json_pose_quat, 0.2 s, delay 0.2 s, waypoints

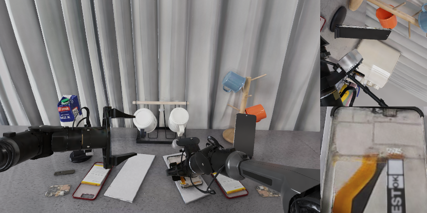R 514 -91 21, 63 19 -75, 29 -96 0, 73. L 462 81 192, 48 -84 -24, 50 4 87, 99. Camera 5 -8 476, 92 0 -39, 0 -100 0
{"right": {"position": [0.514, -0.091, 0.021], "rotation": [0.050, -0.925, -0.140, -0.349], "gripper": 0.073}, "left": {"position": [0.462, 0.081, 0.192], "rotation": [0.618, 0.691, 0.375, 0.015], "gripper": 0.099}}

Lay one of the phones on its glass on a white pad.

{"right": {"position": [0.514, -0.091, 0.019], "rotation": [0.048, -0.927, -0.137, -0.346], "gripper": 0.064}, "left": {"position": [0.463, 0.081, 0.192], "rotation": [0.617, 0.692, 0.375, 0.014]}}
